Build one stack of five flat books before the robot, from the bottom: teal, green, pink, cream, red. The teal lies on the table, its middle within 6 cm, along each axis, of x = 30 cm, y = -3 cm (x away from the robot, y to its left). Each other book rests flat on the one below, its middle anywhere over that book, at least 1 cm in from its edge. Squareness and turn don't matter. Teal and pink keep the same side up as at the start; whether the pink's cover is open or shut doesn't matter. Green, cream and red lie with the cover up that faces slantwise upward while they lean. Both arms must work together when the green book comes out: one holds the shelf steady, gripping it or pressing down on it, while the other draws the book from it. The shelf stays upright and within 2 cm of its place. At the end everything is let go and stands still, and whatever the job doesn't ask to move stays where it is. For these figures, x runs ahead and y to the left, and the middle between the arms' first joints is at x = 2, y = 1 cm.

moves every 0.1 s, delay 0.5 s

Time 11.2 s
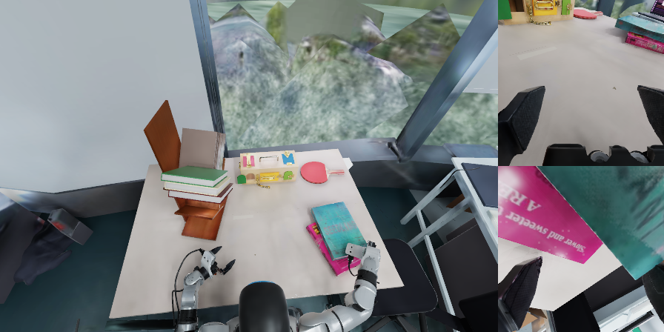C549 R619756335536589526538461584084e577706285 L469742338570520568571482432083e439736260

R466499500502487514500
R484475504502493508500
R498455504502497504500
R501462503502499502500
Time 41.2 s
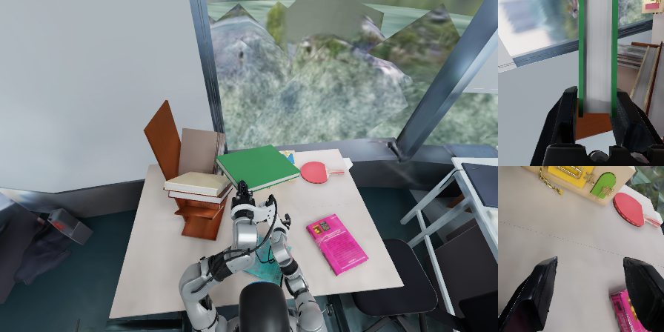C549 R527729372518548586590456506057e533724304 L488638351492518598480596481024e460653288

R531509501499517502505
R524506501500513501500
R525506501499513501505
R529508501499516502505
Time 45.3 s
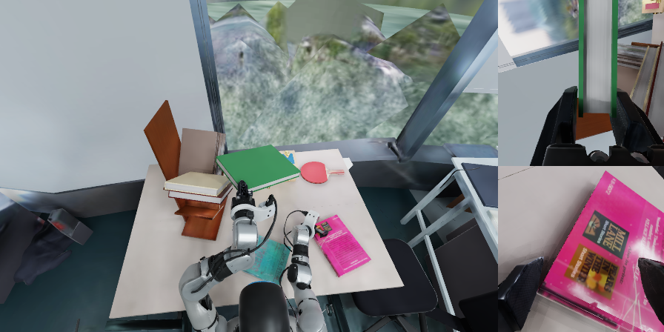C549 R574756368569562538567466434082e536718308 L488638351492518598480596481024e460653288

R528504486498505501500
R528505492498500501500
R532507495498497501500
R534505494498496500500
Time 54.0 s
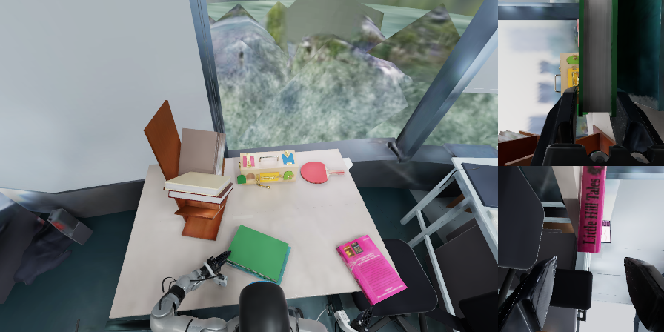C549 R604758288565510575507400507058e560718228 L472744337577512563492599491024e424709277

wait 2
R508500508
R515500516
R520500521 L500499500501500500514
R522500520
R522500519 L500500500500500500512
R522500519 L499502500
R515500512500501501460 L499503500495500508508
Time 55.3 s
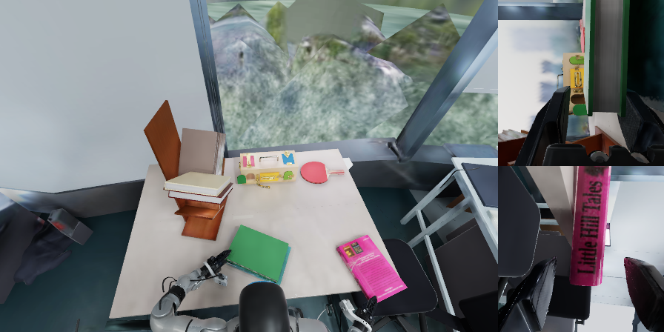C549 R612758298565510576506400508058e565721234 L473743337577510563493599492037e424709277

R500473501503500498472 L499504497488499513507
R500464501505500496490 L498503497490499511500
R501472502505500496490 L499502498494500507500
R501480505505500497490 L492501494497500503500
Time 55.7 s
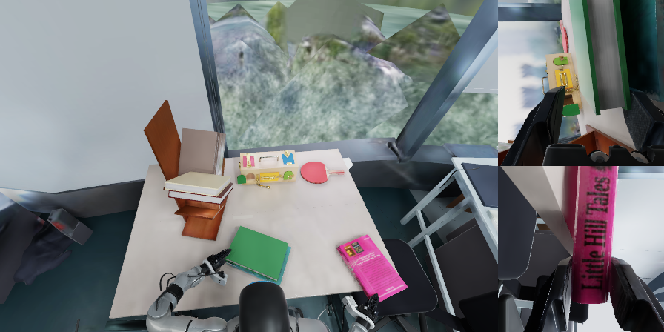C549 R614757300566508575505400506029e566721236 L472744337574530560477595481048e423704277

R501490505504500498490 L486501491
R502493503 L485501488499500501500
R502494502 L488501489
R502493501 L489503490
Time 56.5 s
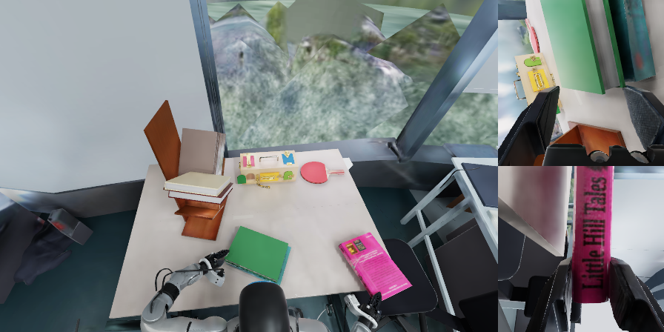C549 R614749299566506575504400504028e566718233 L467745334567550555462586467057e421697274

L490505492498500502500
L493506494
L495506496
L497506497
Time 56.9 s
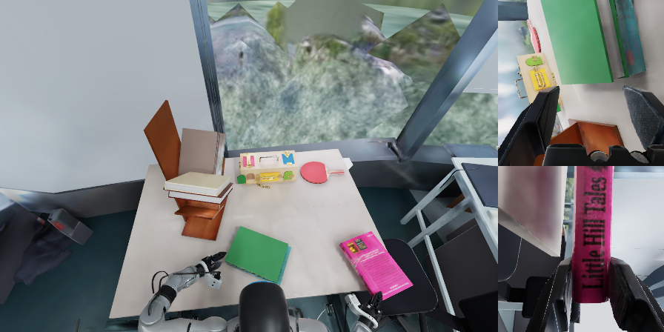C549 R614748300566503575503400502028e566718233 L465744332567549555462587468057e421695273

L496505498
L496505498
L497506498
L497505498
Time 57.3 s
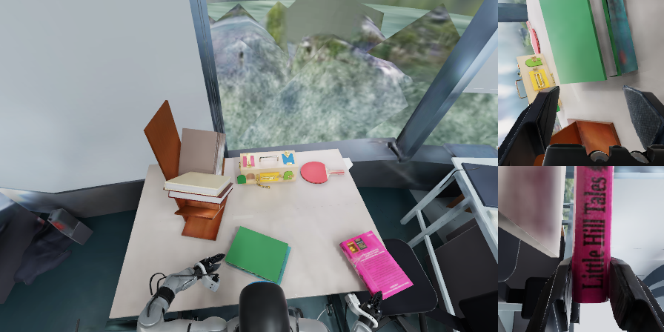C549 R614747300566503575502400502028e566718234 L464744330568550554462587468057e421694271

L498503499
hold
hold
hold
hold
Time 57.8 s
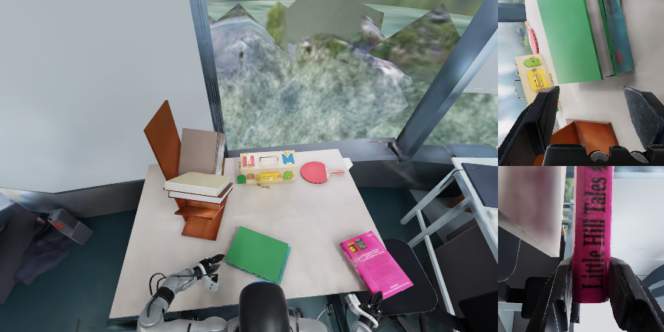C549 R614747300566503575502400502028e566718234 L463745329567551554461586467057e421694271

R489494504500495500490 L501485500
R478488508500490500490 L501470500
R470484512500486500490 L502457501
R477488511500489500490 L506467500
R477488511500489500490 L509467502501499498500
R475488510500488500490 L511463505502498498500
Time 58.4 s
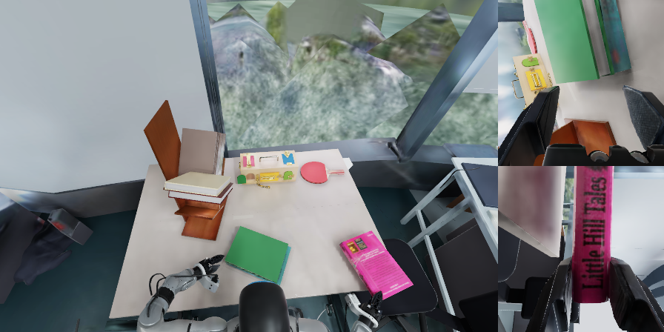C549 R614747300566503575502400502028e567717233 L462745329566552554460585466057e421693271

R469485512500485500490 L512456507503496498500
R477489510501489500490 L510468505502497498500
R476491510501489500490 L514470507503496498500
R474492510500489500490 L517467510504494498500
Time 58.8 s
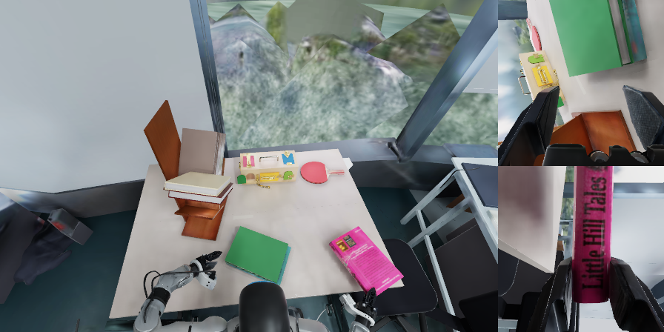C549 R606743303556503583503400502028e567713231 L462734329565553554460585466057e422687268

R468490511500486500490 L520461512505493498500
R476493508500490500490 L515471509504494498500
R476495508500489500490 L516473510504494498505
R474496509499488500490 L519471512505492499505
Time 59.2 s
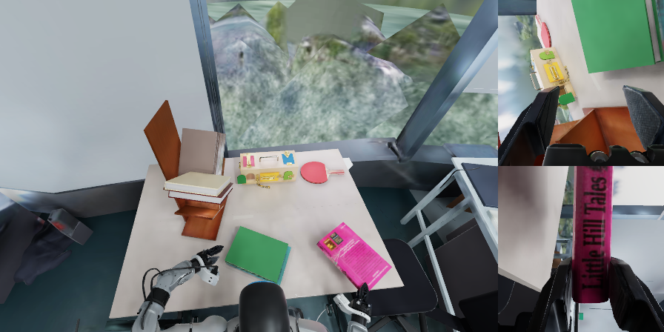C549 R598739306543503590502400502028e568709230 L465723331564552557461586466057e423683266

R469496510499486500490 L524465514506491499500
R477498507499490501490 L516475510504493499500
R476500506499490501490 L513475511504491499500
R473501507499488501490 L515471513505489500500
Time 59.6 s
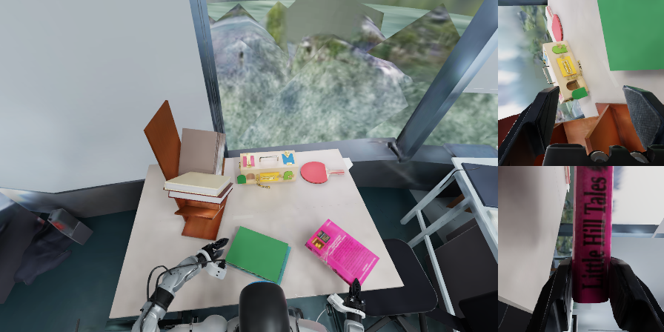C549 R589735309531502595502400502028e568706229 L471713335560548564464588468058e423682266

R468501509499486501490 L520464514507488500500
R476502506499490501490 L509475512505490501500
R474502507499489501490 L505475513505487502500
R469502509499487501490 L507471514505485503500
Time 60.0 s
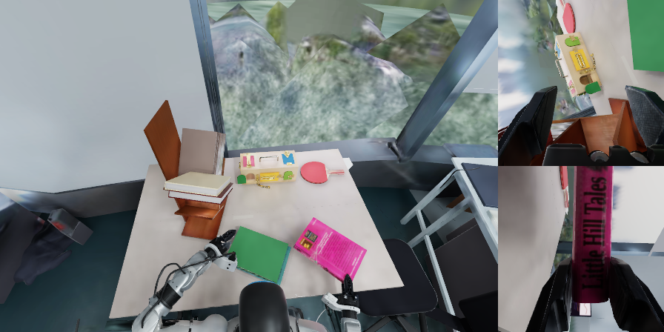C549 R581733312517502599501400502028e570704230 L478704339555544571466589470061e423685271

R466502510500485501490 L512467513506485503500
R463503510499484501490 L503471514505481503500
R460503511499483501490 L499471514505478504500
R467503508499486501490 L497477512504482503500
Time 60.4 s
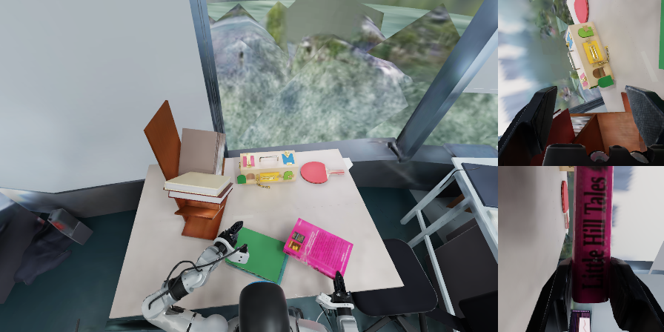C549 R573733315503502600500400502028e571704232 L485694343547540578469591472061e426686283

R466503508499486501490 L493480510503482504500
R463504510498484501490 L491481508502481504500
R467503508498485501490 L494481505503484504500
R466504507498485501490 L489484504501483504500
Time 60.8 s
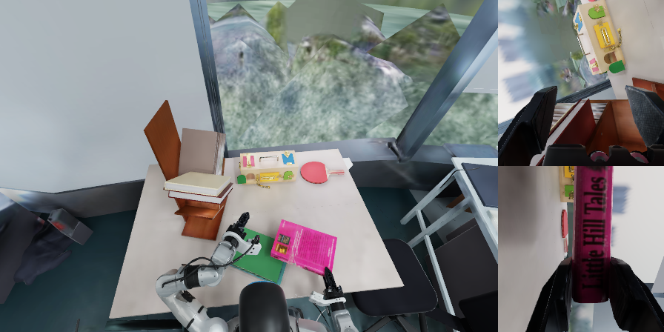C549 R561732319485501599499400501028e574705236 L490683346532537587468591473061e435680294

R464505509498484501490 L487484503501482505500
R468504508499486501490 L489484502502485505500
R468509506497486501490 L487486502502484505500
R464512508497484500490 L487484501501483505500
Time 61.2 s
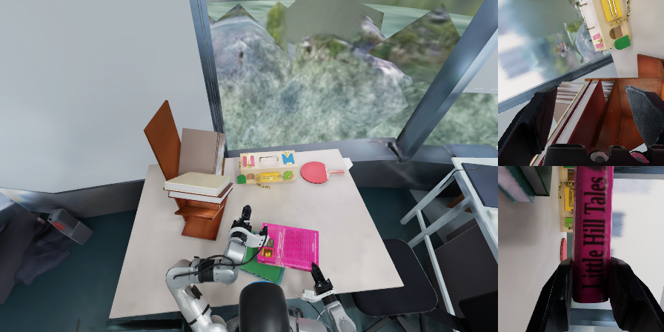C549 R549732323467501594499400501028e576708242 L490676349512536593467589470061e444670297

R468510507498486500490 L490484501502485505500
R480522501497491500490 L488485501502485504500e519482485
R489530498497495501490 L489485501502485505500e520482484
R492530499499497501490 L488488500500485504500
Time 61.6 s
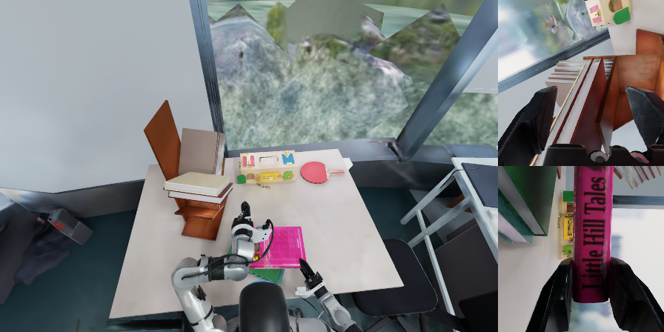C549 R538732327451501587499400500028e578712249 L486671349493536593467587464061e451663295

R493520498 L489493503500489502500
R494510498 L489490501500488503500
R495502498 L490486499501486505500
R495500499 L490484499502485505500e523490486
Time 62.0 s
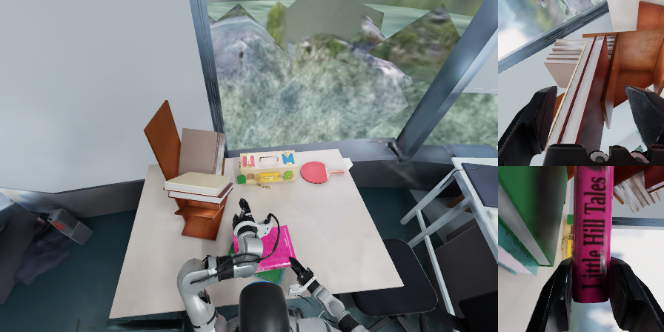C549 R530737329439502580499400501028e578717255 L484666349475533591466585460061e457657292

R496499499 L490488500502489503500e516492488
R496499499 L489491500501491502500
R496499499 L489491501501491502500
R497499500 L491488500502490503500
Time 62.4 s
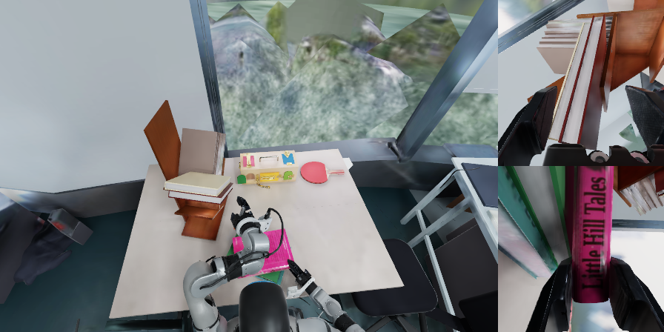C549 R529743329439503579498400502028e576720256 L481664349461533586468583454061e463654289

R498499500e499501500 L493490499502493502500e509499496
L492489499502493502500
Re500500500 L494491499502495501500e504500499
L493489499503493501500
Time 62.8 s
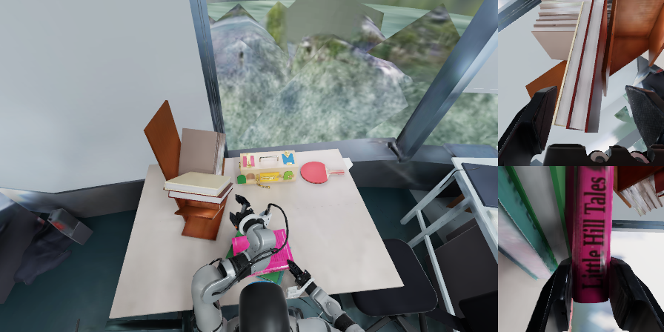C549 R528743329438502579499400502028e576721256 L479661348450530581469581450061e469651286

L494489499503494501500
L495491500503495501500
L495492500503497501500
L495493500503498501500
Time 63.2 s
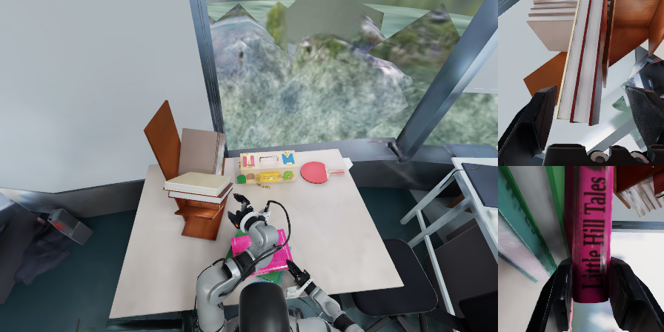C549 R528743329438502578499400502028e576721256 L478660348444529577470580448061e472651285

L496494500503498501500
L496494500503498501500
L497495500
L498496499
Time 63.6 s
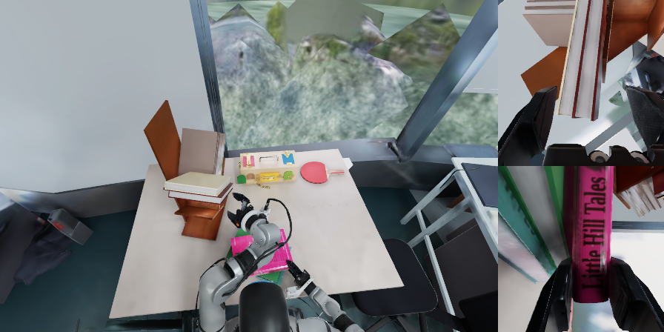C549 R528743329438502578499400502028e576721256 L478658348440529575472580447061e474652285

L499497499
L500498499
hold
hold
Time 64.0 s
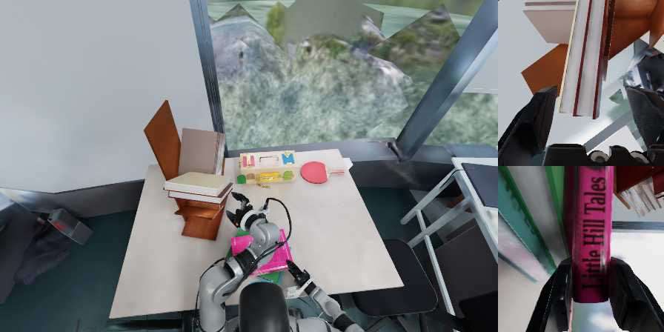C549 R528743329438502578499400502028e576721256 L477658348439527574472580447061e474652285

hold
hold
L485499502
L470499505501500500500
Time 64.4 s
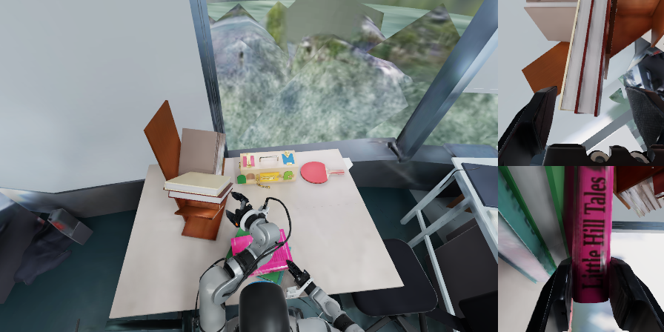C549 R528743329438502578499400502028e576721256 L476657348439526574472581448061e473652285

L476500504
R500500500500500500514 L480498501500503500500
L478494498500504499500
R500500500500500500514 L472490495499506498500e469496484
R501501500499500499505 L475490494498507499500e470499483
R501501500499500500517 L474494495496507497500
R501501500499500500515 L474495496496507497500
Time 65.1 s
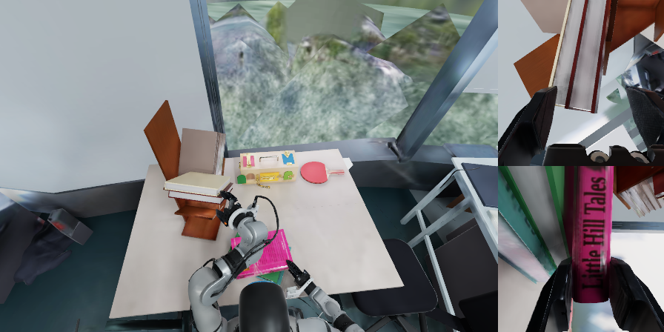C549 R528743329438502578499400502028e576721256 L468656349438527574474582449061e466651284

R510501489499500500508 L479496497496507498500
R519501477 L483497499497506499500
R524499470 L485497500497506499500
R516495481 L491498500498504499500
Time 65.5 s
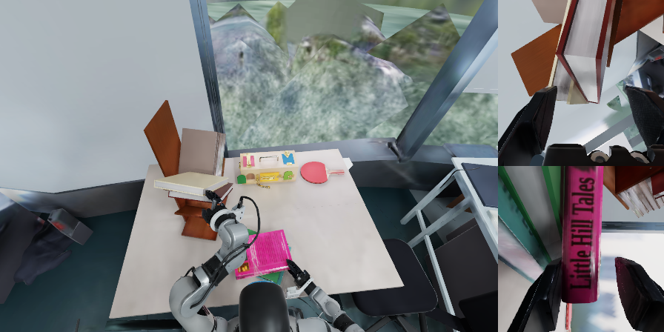C549 R527742329437501578499400501046e576720256 L457651346443528577476584452061e456650279

R520490486 L502493499498503500493e496504505
R528487488 L509488497499503500493e502501507
R536486486 L511482495500503500500
R537481492 L509478499501503500500
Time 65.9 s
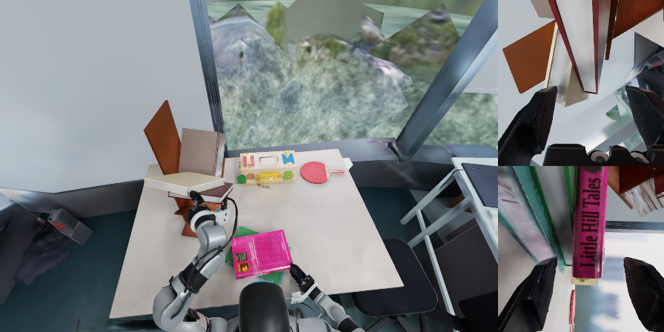C549 R532744323437504578498400504058e578716253 L447649344449532580477584451061e447652275

R538479497 L506477506
R537478500 L503478510
R529483501 L503486509
R525486501 L503494506499503500500
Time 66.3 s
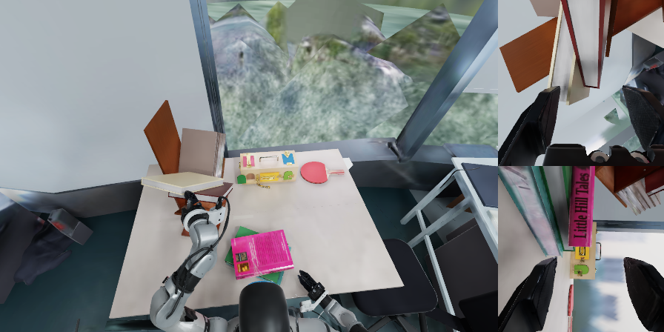C549 R540741316436504577498400503058e580707251 L445646343451535580478584450055e445653275

R523487501 L504500503499503500500
R523489500 L506503503498503500500
R520491501 L506503503498503500500
R517492501 L507503503498503500500
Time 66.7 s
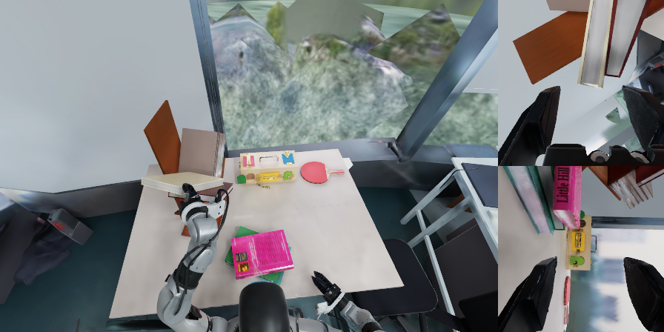C549 R552735314436503577498400503058e582697253 L446637344450533580477584451055e449652277

R514494501 L508504503498503500500
R513495500 L505503502
R512495501 L503501501
R512496500 L502501501
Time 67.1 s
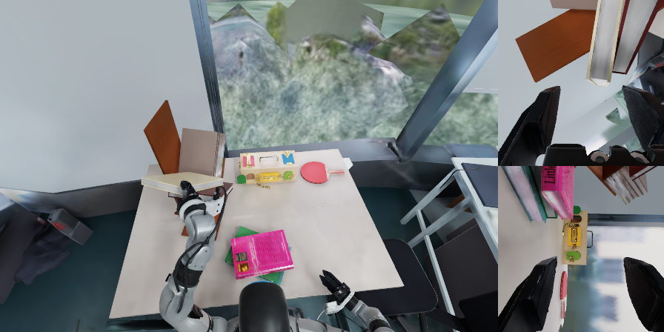C549 R558731314436502576499400502058e582693254 L445636345451533581477584452055e451651278

R512496500
R510498500
R507500500e500503496
R505501500e500504496
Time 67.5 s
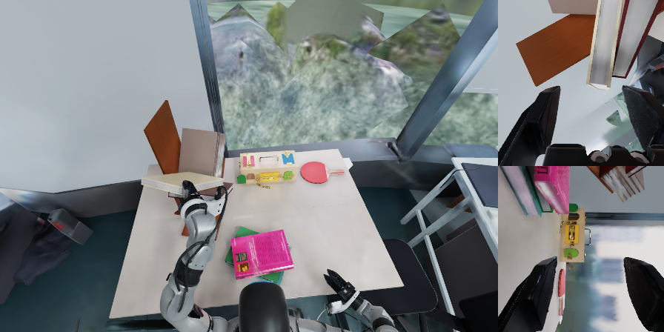C549 R562729314436501577500400502058e582692255 L446636345452534581476584451055e451651278

R505501500
R504501500
R504501501
R503501501
